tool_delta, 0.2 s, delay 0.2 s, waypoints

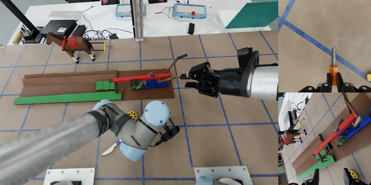R 153 375 212, -63 65 42, 56 76 -34, 43. L 78 651 118, 13 99 9, -82 16 -56, 13. Camera 696, -4 91 41, 100 5 0

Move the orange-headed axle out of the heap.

R500500500500500500499 L501491504500500500487
